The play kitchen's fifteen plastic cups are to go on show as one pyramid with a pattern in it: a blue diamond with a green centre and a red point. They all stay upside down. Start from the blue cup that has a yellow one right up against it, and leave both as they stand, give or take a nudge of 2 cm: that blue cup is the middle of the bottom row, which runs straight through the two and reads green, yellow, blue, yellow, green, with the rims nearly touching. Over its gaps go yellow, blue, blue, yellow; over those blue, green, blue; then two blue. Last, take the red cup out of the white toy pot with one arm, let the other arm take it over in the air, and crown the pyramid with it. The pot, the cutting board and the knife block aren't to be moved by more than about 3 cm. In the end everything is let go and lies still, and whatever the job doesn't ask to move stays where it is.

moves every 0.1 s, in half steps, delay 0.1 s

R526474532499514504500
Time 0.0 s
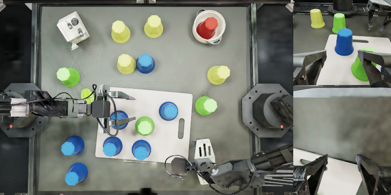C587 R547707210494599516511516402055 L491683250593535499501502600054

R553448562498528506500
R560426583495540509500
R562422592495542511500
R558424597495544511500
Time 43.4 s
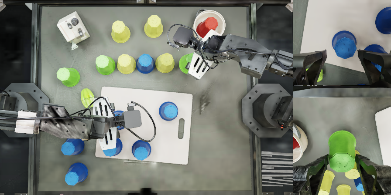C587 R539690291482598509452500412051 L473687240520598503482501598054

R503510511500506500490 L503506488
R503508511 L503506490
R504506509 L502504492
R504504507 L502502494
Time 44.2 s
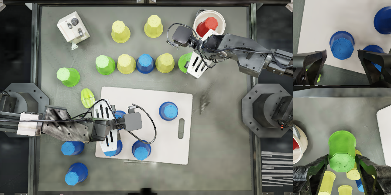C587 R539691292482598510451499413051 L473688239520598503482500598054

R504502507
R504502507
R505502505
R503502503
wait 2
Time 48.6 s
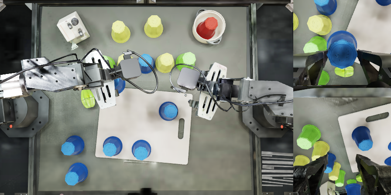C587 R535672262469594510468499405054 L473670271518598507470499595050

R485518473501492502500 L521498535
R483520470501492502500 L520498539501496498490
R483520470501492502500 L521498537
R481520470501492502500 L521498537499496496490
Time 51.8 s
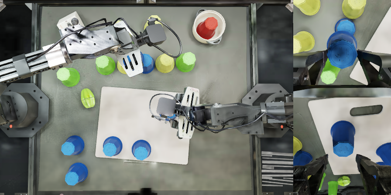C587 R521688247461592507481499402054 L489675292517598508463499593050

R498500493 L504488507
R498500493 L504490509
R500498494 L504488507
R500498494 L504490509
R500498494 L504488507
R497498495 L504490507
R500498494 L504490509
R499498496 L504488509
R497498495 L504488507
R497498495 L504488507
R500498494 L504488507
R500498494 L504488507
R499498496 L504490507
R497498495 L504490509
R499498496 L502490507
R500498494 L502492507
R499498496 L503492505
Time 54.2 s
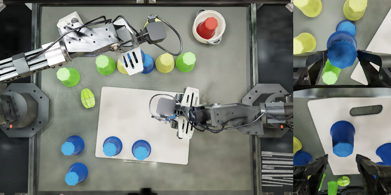C587 R521689247461592507482499402054 L489674293518598508463499593050

R499498496
R500498494
R500510494500494500500 L498508499498498499490
R501518496500492500500 L498516499
R501526496500492500500 L497524497
R503530497500494500500 L493530496498500501490
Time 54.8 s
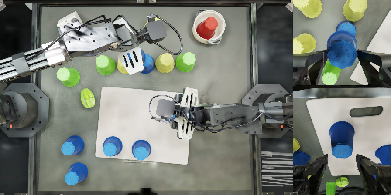C587 R521691246460592505485499401054 L489675294519598508462500593050

R502530499 L493532496
R502532501 L494532498496500501490
R501526502 L494530498
R501522502 L495530496
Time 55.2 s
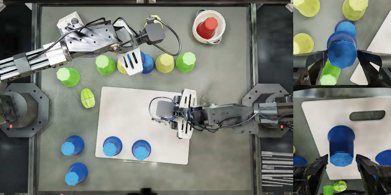C587 R521696246460592504487499401054 L489679293520598506462502593050

R501516502 L494528498
R501512502 L495524496
R501508502 L495518496
R501504502 L495514496
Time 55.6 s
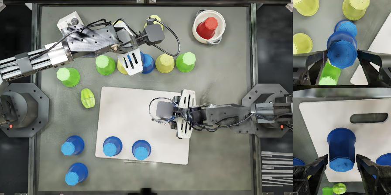C587 R521698246460592504487499401054 L489681293520598506462502593050

R501502502500502500482 L495512496499500502514
R501500502500500500482 L495510496499500502506
R501500502500500500486 L495510496
R501500502502500501486 L495510496
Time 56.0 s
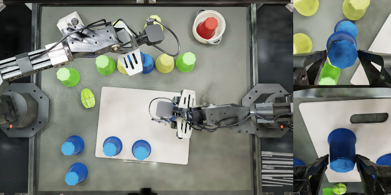C587 R521698246460592505487499401051 L489681293520598506462502593054

R501500502502500501486 L495510496
L495510496
R502490501 L495498496
R501478502 L495486496
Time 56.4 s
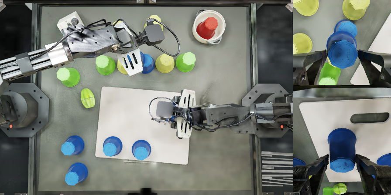C587 R521698246460592505487500401051 L489681293520598506462502593054

R500446500 L497454497
R496416501 L501424498
R488402513498506506490 L495414511501496498500
R484404527498510506490 L487412523501492496500
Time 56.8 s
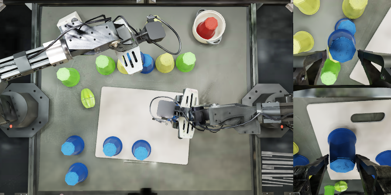C587 R522689247462592506485500401051 L488673293518598505462502592054

R476408564501514504490 L471414560502488499500
R472410596501516504490 L459414588502486499500
R475434584501514504490 L462448577502490499500
R482458559498510506490 L474486551502492499500
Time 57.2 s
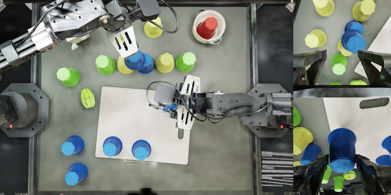C587 R519677260463592509477500403051 L483660306518598507455502589054

R486476536499504504490 L487506525
R485482531499504504490 L491512518
R487484534501506502490 L488518520501498498500
R487484534 L486524521500496500500
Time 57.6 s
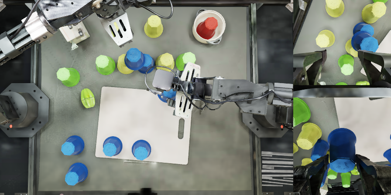C587 R518675265462592510474499403051 L481662310519598508454501589054

R487486534501504502490 L487530517
R487486534 L489532516500496500500
R487486534499504504490 L490532514
R485484533499504504490 L490534514499496502500
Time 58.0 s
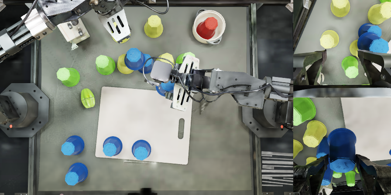C587 R517675270462592511472500404051 L479666314519598509452501588054

R489486526 L492526508
R489488524501504502490 L492528508
R488488528 L492534508499498502500
R487486532501504502490 L491540512
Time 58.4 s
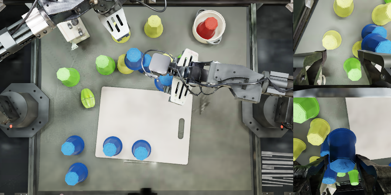C587 R516674274463592511470500405051 L478669316519598510451501587054

R488486536501506502490 L491542512499496502500
R488486536501506502490 L489542511
R489486526 L492534508
R489486526 L492534506499496504500
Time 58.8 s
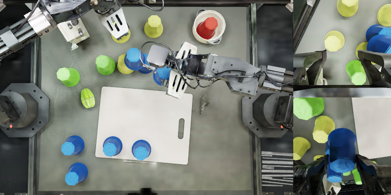C587 R515674279463592513467500406051 L477674319519598511450500586054

R489486526501502504490 L492536508
R490486530499504504490 L492538508499496502500
R490484530 L491536510
R490486528501504502490 L492534508
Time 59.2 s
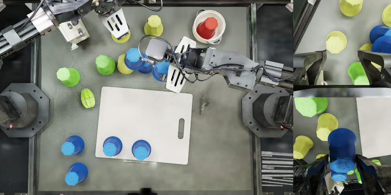C587 R514673283463592513466499406051 L477678320519598511448500586054

R491486526 L490532506497496503500
R490486520 L493528502
R490486520501502502490 L493526504
R492486521 L493526502
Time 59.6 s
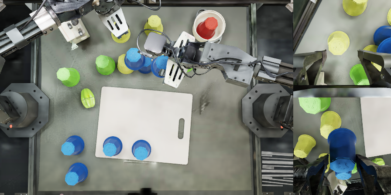C587 R513673285464592514464500407051 L476682322518598511447500585054

R492488521 L491524502499498502500
R492486521501502504490 L494524500
R491486518 L494522500
R491486516 L494522500498498501500
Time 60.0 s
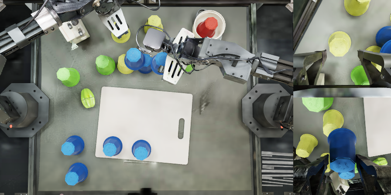C587 R512673288464592514463500407051 L476684323518598511447500585054

R492486514501502504490 L493522502
R492486514 L494520500
R492486514 L492520500
R492486514 L494520498499498502500
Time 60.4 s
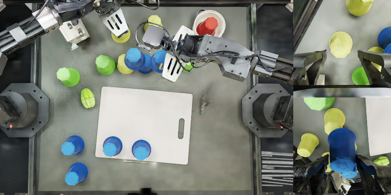C587 R512673289464592514462499407051 L475686323518598511446500584054

R494486515501502502490 L494522500
R493486517 L494522498
R494486515 L492520500
R494488515 L492520500
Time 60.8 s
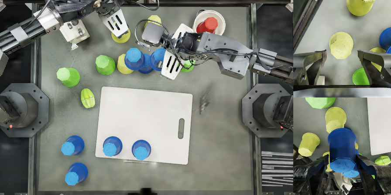C587 R512673291464592514462499408051 L475687324518598512446500584054

R493486517 L492522500
R492486512 L492518498
R493486509 L494514498
R494486507 L495512496
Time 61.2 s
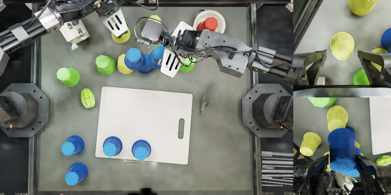C587 R511673292464592514461500408051 L475689324518598512445500584054

R494486507 L495510496
R494486507 L495510495
R496486505 L495510496
R494486507 L496508499
R496484505 L496508499
R496486505 L496508499
R496486505 L497506497
R494486507 L497506497
R494486507 L497506497
R496486505 L497506497
R494484507 L497506497
R494486507 L499504498
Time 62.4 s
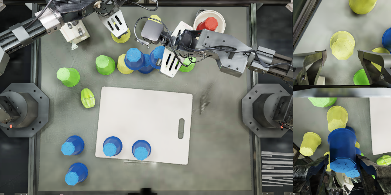C587 R511673292464592514461500408051 L474690324517598511445500584054

R496484505
R496486505
R494484507
R494484507
R496484505
R496486505
R496486505
R496486505
R496484505
R496486505
R497490503
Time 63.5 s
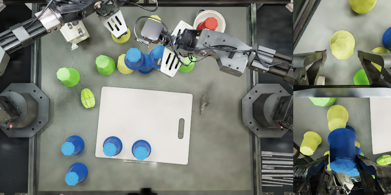C587 R511673293464592515461500408051 L474690324517598511445500584054

R498492501
R498492501
R500494500
R500496500
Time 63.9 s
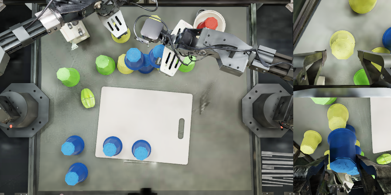C587 R511672293463592515462500408051 L474690324517598511445500584054

hold
R500506500 L500512500
R498518499502502501490 L498522499500498500500
R498528499 L500532500
R501536496 L501532498
R500542494499500496490 L501534498
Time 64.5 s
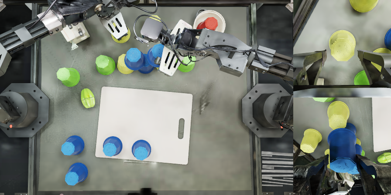C587 R510674294462591516461500408051 L474695324517598511445500583054

R500544494 L501534498
R500540492500500494490 L500528500
R502538492 L501524498
R503532490 L500516500
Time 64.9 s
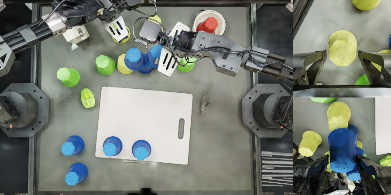C587 R509678294463591517461501408051 L474699324517598511445500583054

R503526488 L500512500
R503520488 L500506500
R503516488 L498504499
R503516488499500498514 L500502500500498500483
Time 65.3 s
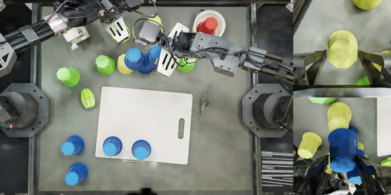C587 R509680295463591517460501408051 L474701324517598511445500583054

R501516488 L500502500500498500483
R503516488 L500500500500500500486
R503514488 L500500500500500500486
R503514488 L500500500500500500486
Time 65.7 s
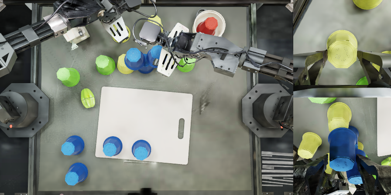C587 R509680295463591517460501408054 L474701324517598511445500583051

R503514488
R501502488 L500488500
R503490488 L500476500
R501458488 L500446500
R498428491 L504416501
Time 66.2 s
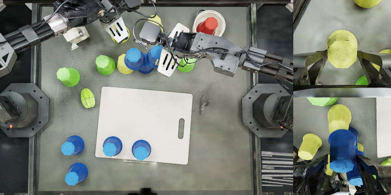C587 R510679294465592516460501408054 L473700323515598510445500583051

R495412505499494502500 L493394494504512495490
R493414519499486502500 L481390486504522495490
R493418554499484502500 L459390462504530495490
R493420593499486504500 L444394441502532494490
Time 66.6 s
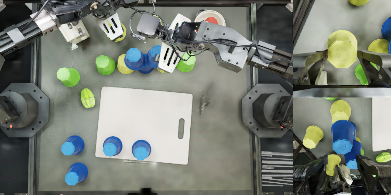C587 R509663297463592514468502405054 L470684320516598509455500589051

R494430612498488501500 L452396418501532496490
R493434614496488499500 L466404404499532498490
R494468575496490499500 L489442418499526498490
R496504538498494499500 L504476439501518498490
